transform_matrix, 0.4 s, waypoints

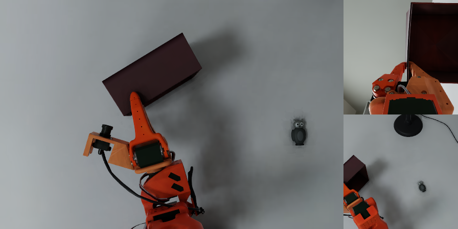R 219 69 128, 95 31 6, 6 1 -100, 3. Camera 190 33 606, 2 -2 -100, 2 -100 2
matrix: 0.307 0.057 0.950 0.219 -0.952 0.013 0.307 0.069 0.005 -0.998 0.058 0.128; gripper: 0.003

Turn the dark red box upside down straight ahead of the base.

matrix: 0.307 0.057 0.950 0.221 -0.952 0.013 0.307 0.069 0.005 -0.998 0.058 0.124; gripper: 0.000
